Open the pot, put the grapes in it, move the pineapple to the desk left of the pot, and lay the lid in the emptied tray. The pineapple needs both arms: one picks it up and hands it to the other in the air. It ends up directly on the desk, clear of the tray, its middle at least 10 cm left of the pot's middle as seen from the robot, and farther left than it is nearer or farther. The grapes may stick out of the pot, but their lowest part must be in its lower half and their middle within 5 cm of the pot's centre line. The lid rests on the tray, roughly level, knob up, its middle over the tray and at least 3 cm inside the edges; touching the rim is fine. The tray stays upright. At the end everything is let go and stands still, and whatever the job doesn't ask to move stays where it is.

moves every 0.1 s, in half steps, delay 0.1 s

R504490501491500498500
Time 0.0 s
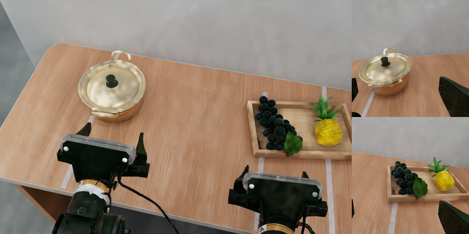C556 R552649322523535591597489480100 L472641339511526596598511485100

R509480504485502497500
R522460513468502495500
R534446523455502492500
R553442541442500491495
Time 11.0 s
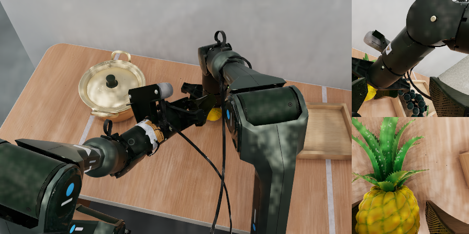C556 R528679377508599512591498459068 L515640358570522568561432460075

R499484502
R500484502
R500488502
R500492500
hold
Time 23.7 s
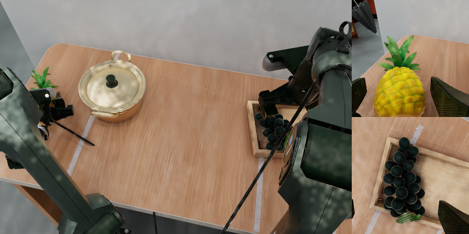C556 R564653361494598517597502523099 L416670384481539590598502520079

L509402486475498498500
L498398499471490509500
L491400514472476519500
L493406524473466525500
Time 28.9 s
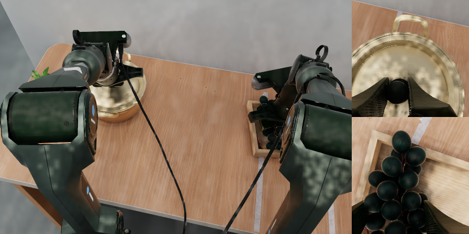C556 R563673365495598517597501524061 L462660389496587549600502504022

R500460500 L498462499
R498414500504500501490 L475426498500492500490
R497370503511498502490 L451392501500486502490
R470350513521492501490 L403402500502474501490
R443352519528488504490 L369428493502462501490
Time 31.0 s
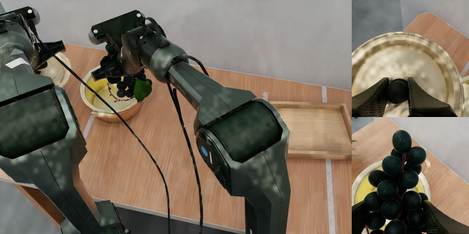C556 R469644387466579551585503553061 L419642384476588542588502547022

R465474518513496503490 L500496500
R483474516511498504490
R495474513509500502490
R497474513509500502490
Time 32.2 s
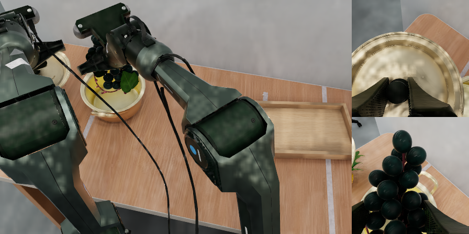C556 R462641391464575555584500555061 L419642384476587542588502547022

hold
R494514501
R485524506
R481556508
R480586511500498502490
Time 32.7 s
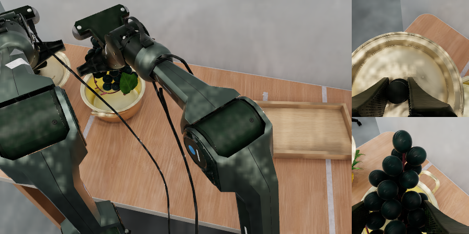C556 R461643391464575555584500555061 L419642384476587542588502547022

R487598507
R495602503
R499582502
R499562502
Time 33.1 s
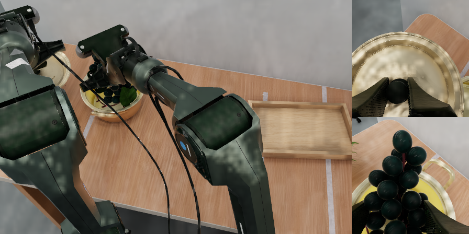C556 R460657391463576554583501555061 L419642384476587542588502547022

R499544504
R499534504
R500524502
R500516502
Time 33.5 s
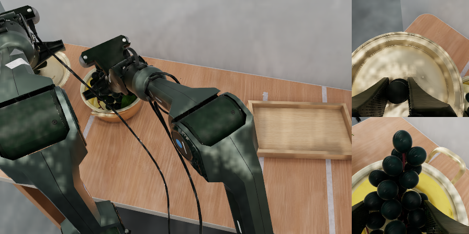C556 R460663391463575555583501555061 L419642384476587542588502547022

R502512501
R500512502
R500512500
R502512501
R502510500
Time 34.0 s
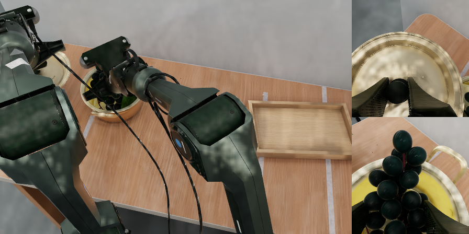C556 R460664392463575555583501555061 L419642384476587542588502547022

R502506500
hold
hold
hold
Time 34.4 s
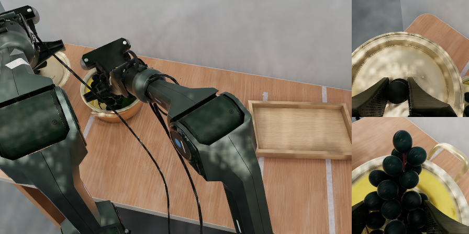C556 R460665391463575555583501555061 L419642384476587542588502547022

R500500500500500500526
R500500500500500500526
R500500500500500500518
hold
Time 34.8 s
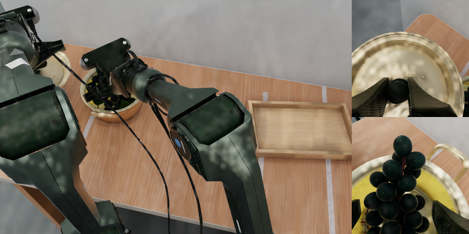C556 R460665392463575555583501555084 L419642384476587542588502547022

hold
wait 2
R506484490
R512468483
R525432467
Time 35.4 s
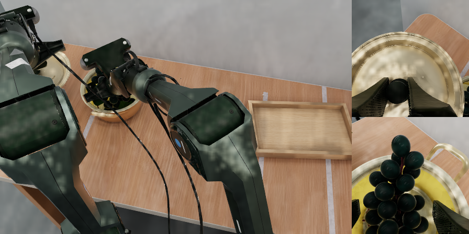C556 R460664391463575555583501555085 L419642384476587542588502547022

R537398455
R566384448502506500500 L520496499500506500490
R590388446502512501500 L538494497500512500490
R621418454500522502505 L581490502500522500490
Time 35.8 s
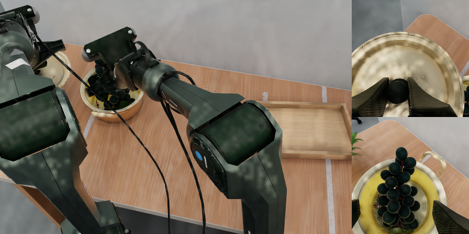C556 R467649384463574556584500555085 L420641384476587543589502546022

R643444461502528501505 L615490508500532498490
R653466460502532501500 L643490508498538499490
R654478456504532501500 L655492503495542497490
R650484449506532501500 L661498495495542497490
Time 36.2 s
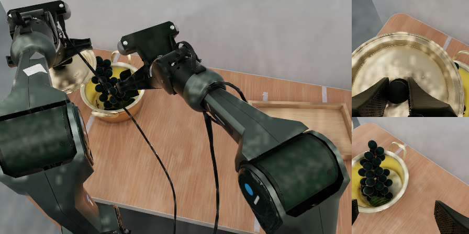C556 R490639377472573562591500541090 L439638385483586548596503529022

R645486444509532502500 L659502488495542497490
R641490436509536502505 L658506480496542499490
R638494431511536502505 L656508474496542499490
R634498424513538503500 L654512466496540499490
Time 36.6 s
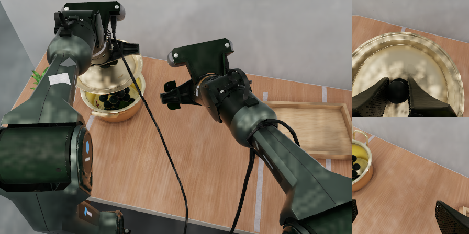C556 R515638366484571569598500522093 L466637384497586550600502503022

R633502418513540501500 L653516462496540501490
R625508411515542501500 L650520457496540501490
R622512406516544500500 L649520453498540500490
R615518401518546498505 L650522463498540500490
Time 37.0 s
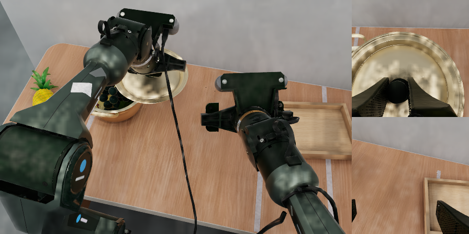C556 R537639351501566575600500498094 L491638378509587548597502478022

R608522399518548498505 L652522473498538500490
R592522409516544498500 L653526479498538500490
R576522421516540496500 L656524482500538498490
R554518440511530495500 L658522482500540498490
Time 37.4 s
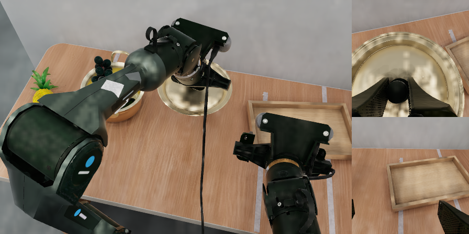C556 R555643335523559578596501472099 L516642372520588544589503455022

R537512456510522498500 L658522482500540500490
R521504477508512498500 L659522479500542500490
R510500489503506497500 L661522477500542498490
L661524477500542498490
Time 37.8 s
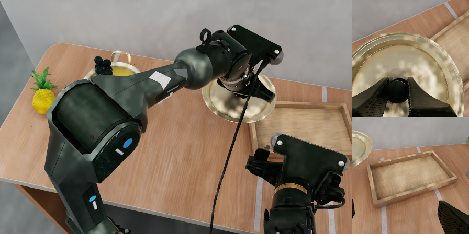C556 R561645327533554577592501460099 L539645370528587540578503438022

L661524477498540499490
L649544478498536500490
L636564475497532503490
L601584475497522503490
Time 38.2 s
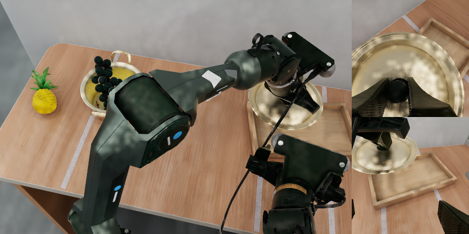C556 R561645328534553578591502459099 L568650367539586532560503420022

L575592477497514503490
L545576483496508501490
L533556490
L519528495
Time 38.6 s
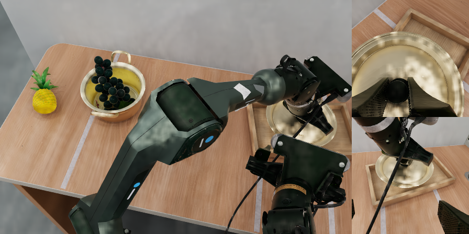C556 R561645327534553577591501459099 L579664364539588527553503415022

L514512497
L509504496
L509502496
L507504496
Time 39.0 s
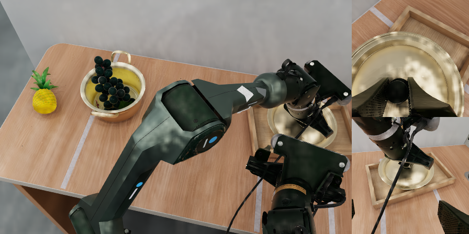C556 R561645327534553577591501459099 L580666364539588527552503415022

L507504496
L507504496
L503502497
hold
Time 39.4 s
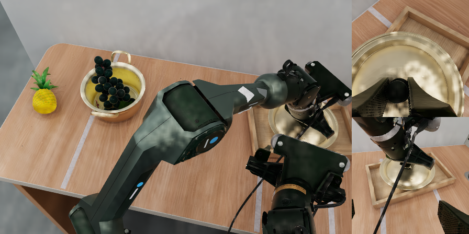C556 R561645327534553577591501459099 L581667363540588527552502415022

hold
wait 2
L500510500
L500518498
L500518498
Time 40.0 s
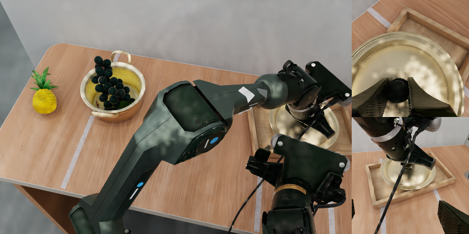C556 R561645327534553577591501459099 L581667363540587527552502415022

L497516497
L495512497
L495508497
L495508497499500502528
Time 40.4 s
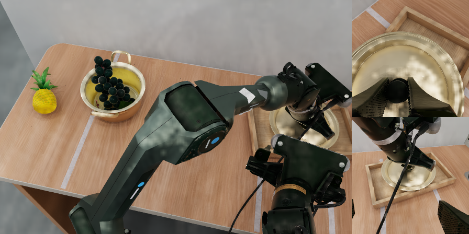C556 R561645327534553577591501459099 L581668364541587527552502415022

L495508497499500502528
L496506499500500502522
L498504499500500500505
hold
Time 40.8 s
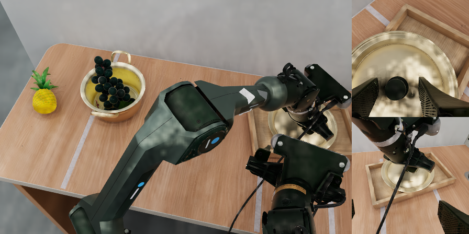C556 R561645327534553577591501459099 L581669363540588527552502415049

hold
hold
L495486497
L488474493
L478448487500500500506
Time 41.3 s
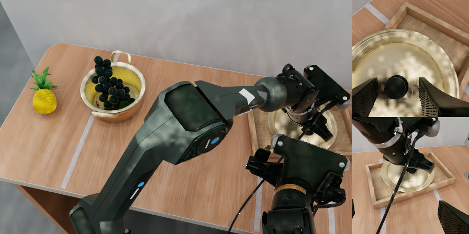C556 R561645327534553577591501459099 L580669363540588527552502415049

L471426482500500500506
L467422481499500502506
L467428481
L472446484
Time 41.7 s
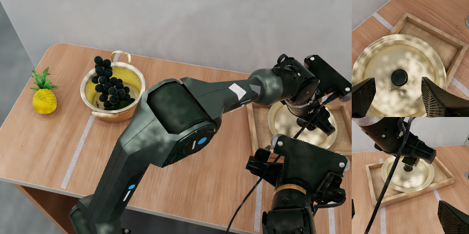C556 R561645327534553577591501459099 L577658361541587527552502415057

L476462487
L484478491
L488490494
L491496496
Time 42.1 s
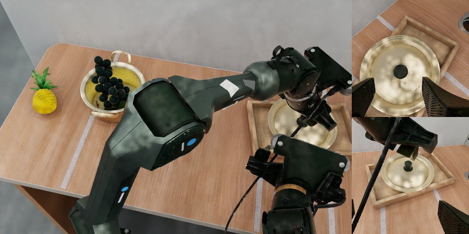C556 R561645327534553577591501459099 L575651359541587527552502415057

L493498496
L493496497
L493496497
L495496497
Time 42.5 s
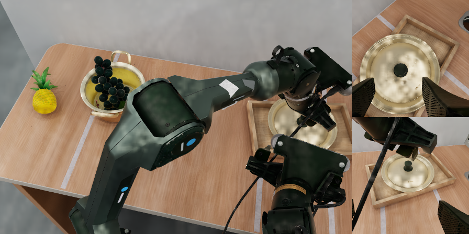C556 R561645327534553577591501459099 L574651359540588527552502415057

L498498499
hold
hold
hold
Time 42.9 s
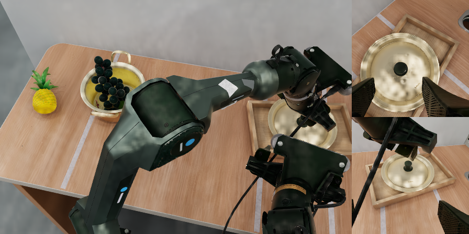C556 R561645327534553577591501459099 L574651359540588526552502415057

hold
hold
hold
hold
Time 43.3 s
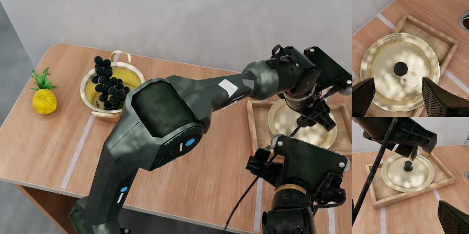C556 R561645327534553577591501459099 L574651359540588526552502415057

hold
hold
hold
hold
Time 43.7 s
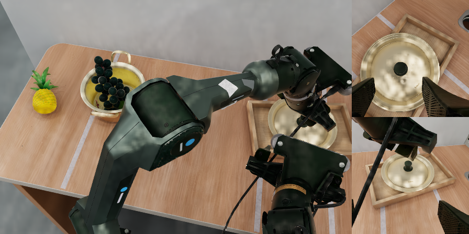C556 R561645327534553577591501459099 L574651359540588526552502415057

hold
hold
hold
hold
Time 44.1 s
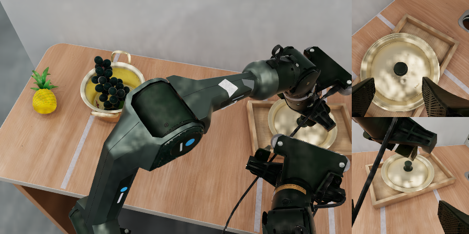C556 R561645327534553577591501459099 L574651359540588526552502415057

done
